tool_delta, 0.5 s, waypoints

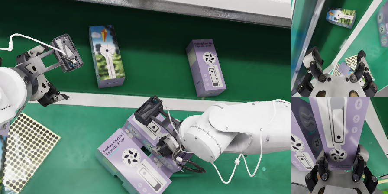R 230 737 162, -12 98 13, 68 -2 73, 83. L -73 639 284, 35 75 56, 55 32 -77, 110. Camera 849, 22 91 35, 97 -23 0

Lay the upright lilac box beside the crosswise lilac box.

R499501499500500500523 L500500500500500500501
